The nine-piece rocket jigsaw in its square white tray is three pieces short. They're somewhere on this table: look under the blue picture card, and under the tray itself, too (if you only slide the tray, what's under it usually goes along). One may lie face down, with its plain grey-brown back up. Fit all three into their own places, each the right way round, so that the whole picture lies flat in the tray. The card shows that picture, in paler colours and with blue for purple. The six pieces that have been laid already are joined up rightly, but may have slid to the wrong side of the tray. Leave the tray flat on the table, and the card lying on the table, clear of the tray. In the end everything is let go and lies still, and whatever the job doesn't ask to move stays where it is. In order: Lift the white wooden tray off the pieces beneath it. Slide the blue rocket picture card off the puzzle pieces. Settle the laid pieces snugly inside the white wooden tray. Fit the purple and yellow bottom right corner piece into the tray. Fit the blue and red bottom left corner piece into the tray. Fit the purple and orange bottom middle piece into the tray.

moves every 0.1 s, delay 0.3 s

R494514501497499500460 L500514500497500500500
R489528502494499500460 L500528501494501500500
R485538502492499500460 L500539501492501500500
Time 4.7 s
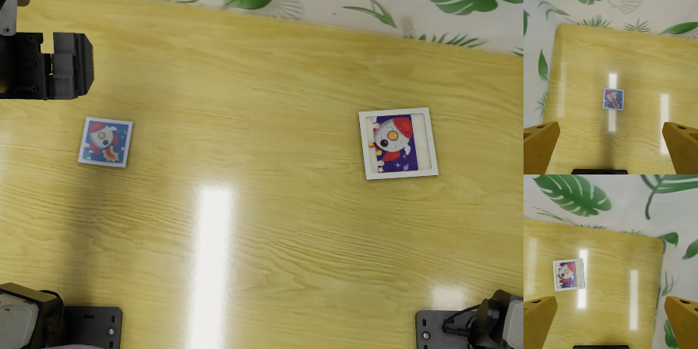C574 R589640322504587549600498497094 L435641322499588548600502497094

R490526501495500499464 L500528500494501500500
R491525501495501499475 L498527500494501500500
R490527503495501498492 L498530502494501500500
R486535502493501499500 L498539502492501500500
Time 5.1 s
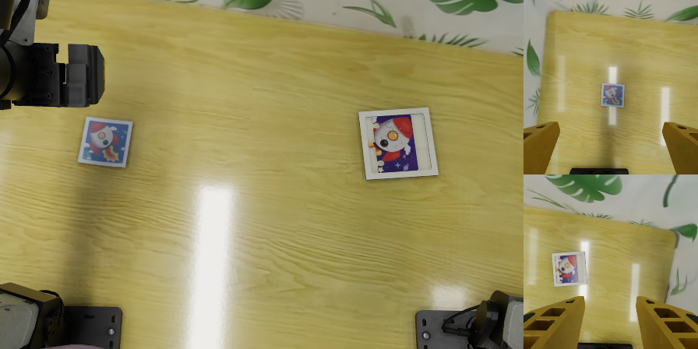C574 R584652322501592540600499500027 L436652321499592540600503496094

R490527502494501499500 L498530502493501500500
R491529503494502499500 L498531502493501500500
R490532505493501498500 L498533503493501499500
R486539503491501499500 L498540502491502500500
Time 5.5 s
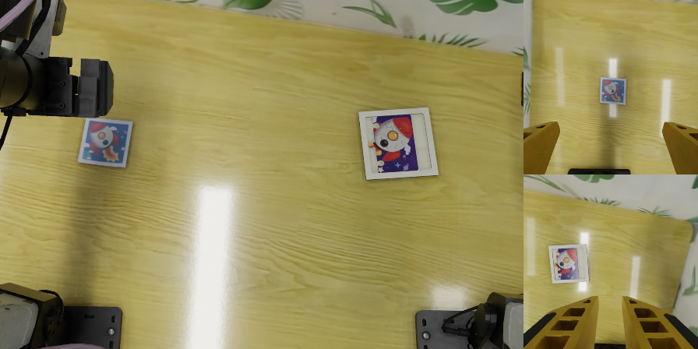C574 R580662322501594533600498502019 L435662321499594533600503495094

R490531503493501499500 L498532501492502500500
R491530503494501499500 L499531501493502500500
R489532504494501498500 L499533502493501499500
R486539503491500498500 L498540501491501500500
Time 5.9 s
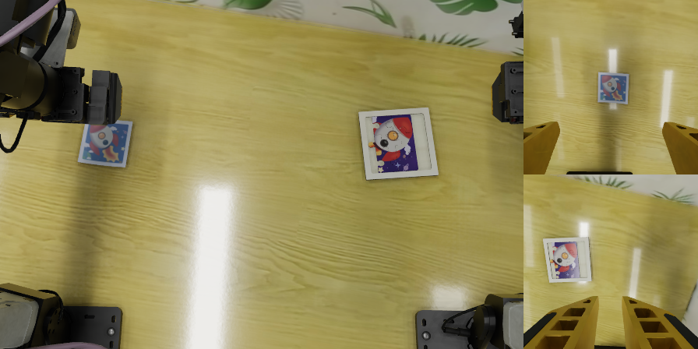C574 R576671323501597526600498503019 L435671322499596526600503494094

R490531501492501498500 L498532500492501500500
R490531502493501499500 L498532500493501500500
R489532504494501499500 L498533502493501499500
R486538503492500499500 L497539501491501500500
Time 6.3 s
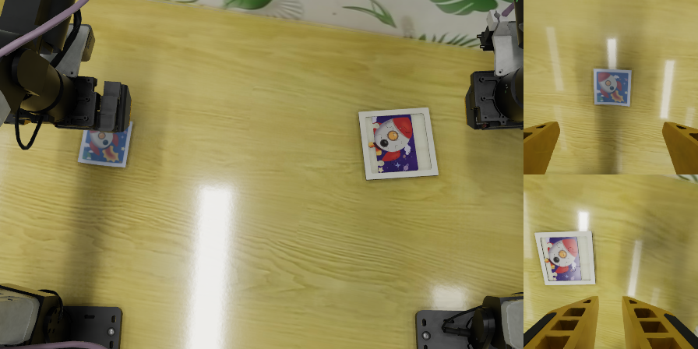C574 R572683324501598518600498505019 L435682322499598518600502493094

R489532501493500499500 L497533499492501500500
R491526501494500499500 L498527499494501500500
R492522502496500499500 L498522500495501499500
R492521503496500499500 L498522501495500499500
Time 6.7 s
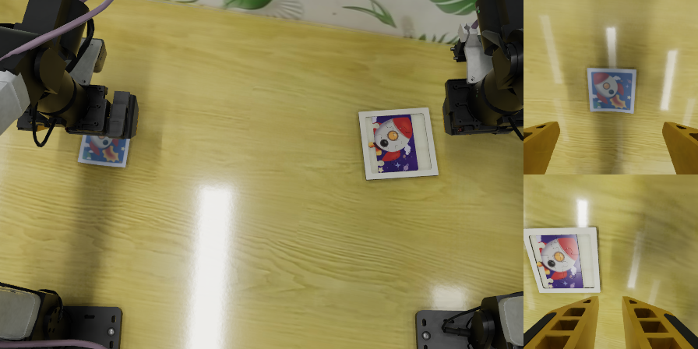C574 R568693324502600510600498506019 L435693323499600510600502491094

R493520501496500499500 L498520500495500500500
R494516501497501499500 L498517500496500500500
R495513501497501499500 L498514500497500500500
R495512501 L498512500
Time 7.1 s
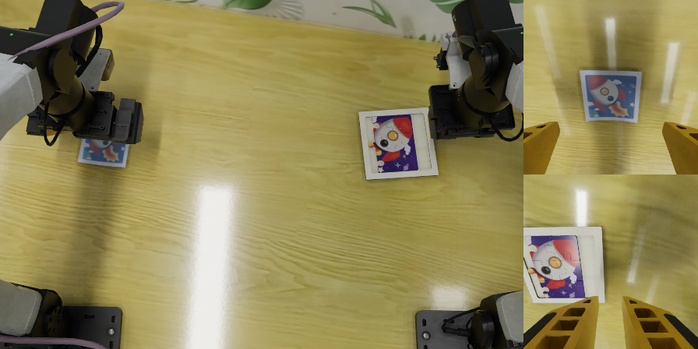C574 R565701325502600504600498507019 L435700323499600504600501490094

R495511502498500499500 L498512500497500499500
R495511502 L498512500
R496511501498500500500 L498512500
R497508501 L498509500498500499500
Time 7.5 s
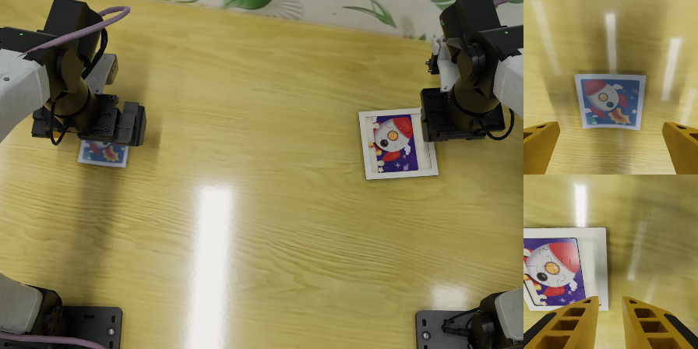C574 R564704325503600501600497507019 L435704323499600502599501490094

R498506500 L498506499
R498504501 L498505500
R498504501 L498503500
R498504501 L498503500
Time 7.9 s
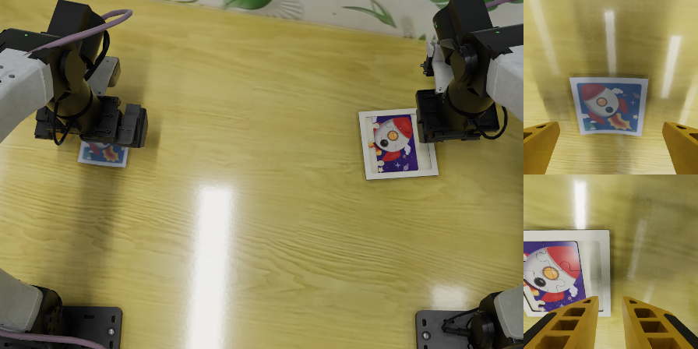C574 R563706325503600500600497507019 L435706323499600500599501490094

R498504501 L497503500
R498503500 L498503500
R498502499 L499502500
hold
